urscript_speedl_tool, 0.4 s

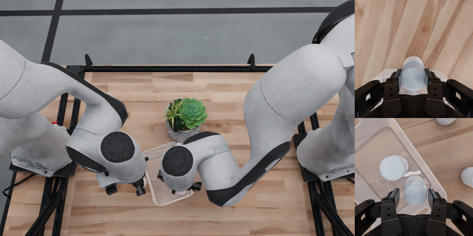R 3 968 197, 2 100 4, 95 0 -30, 46. L -129 926 206, 0 100 2, -38 -1 93, 35. Camera 1052, 0 91 41, 100 1 0

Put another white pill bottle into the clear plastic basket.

speedl(in_tool([0.134, 0.048, -0.081, 0.01, -0.04, -0.15]), a=5) # right
rq_move(75) # right
speedl(in_tool([-0.090, -0.015, -0.040, 0.01, 0.00, -0.72]), a=5) # left
rq_move(255) # left
